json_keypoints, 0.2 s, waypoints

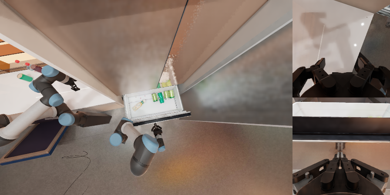R 240 -565 199, 67 41 -62, 53 -85 1, 2. L 326 250 571, -1 1 -100, -67 -74 0, 85. Camera 273 -430 1492, 18 6 -98, 35 -94 1
{"right": {"points": [159.5, -614.9, 272.8, 233.9, -556.2, 198.5, 245.3, -574.4, 198.6]}, "left": {"points": [327.8, 248.5, 691.3, 290.8, 210.9, 571.4, 361.1, 288.8, 571.3]}}

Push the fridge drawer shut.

{"right": {"points": [240.3, -564.7, 271.3, 315.1, -506.5, 197.0, 325.7, -523.4, 197.1]}, "left": {"points": [327.7, 248.5, 691.3, 290.8, 211.0, 571.4, 361.1, 288.8, 571.2]}}
